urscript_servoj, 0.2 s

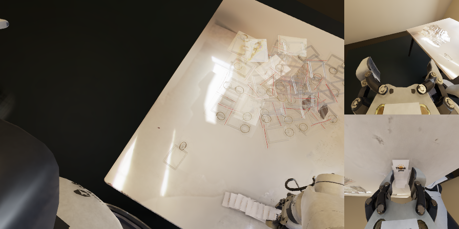R joints -132 67 82 -100 136 36 22, 373 -334 18, -6 15 -99, -96 -27 2, 40. L joints 101 -57 -153 -121 2 -30 -80, 354 458 309, 90 -34 -28, -35 -94 2, 126. Camera 115 -188 962, 33 23 -92, 57 -82 0
servoj([-2.2981, 1.1718, 1.4279, -1.7447, 2.3689, 0.6257, 0.3753]) # right
rq_move(174) # right
servoj([1.7678, -0.9894, -2.6694, -2.1055, 0.0395, -0.5205, -1.4030]) # left
rq_move(0) # left

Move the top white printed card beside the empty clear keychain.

servoj([-2.3039, 1.1701, 1.4288, -1.7373, 2.3664, 0.6252, 0.3773]) # right
rq_move(191) # right
